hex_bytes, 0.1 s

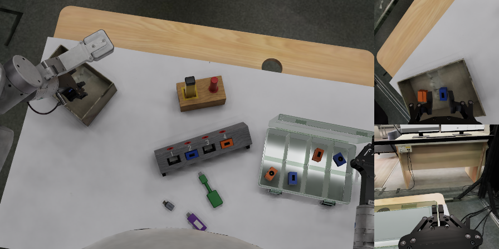R 368 794 172, 22 11 97, 97 0 -23, 3. L -240 847 318, 14 91 39, 56 26 -79, 27. Camera 944, 0 97 25, 100 0 0

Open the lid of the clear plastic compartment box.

80C7FE88A7FC6C4804FFF8008008008008008009E2
